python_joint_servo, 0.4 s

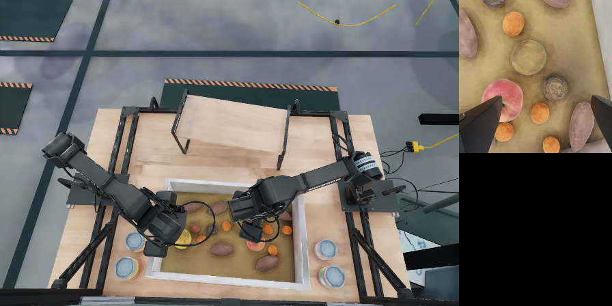R joints 17 114 103 -72 6 35, -106 -67 144, 6 13 -99, 95 -31 1, 68. L joints -32 89 74 -66 -5 -30, -155 198 147, 0 -16 -99, 100 -6 1, 79. Camera -321 7 1013, 45 1 -89, 2 -100 0
right.servo_j([0.305, 1.998, 1.796, -1.263, 0.097, 0.617])
right.gripper.move(0.068)
left.servo_j([-0.564, 1.561, 1.285, -1.152, -0.091, -0.517])
left.gripper.move(0.079)

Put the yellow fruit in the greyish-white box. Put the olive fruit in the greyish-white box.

right.servo_j([0.311, 1.934, 1.736, -1.242, 0.104, 0.614])
right.gripper.move(0.069)
left.servo_j([-0.574, 1.484, 1.233, -1.147, -0.094, -0.527])
left.gripper.move(0.080)
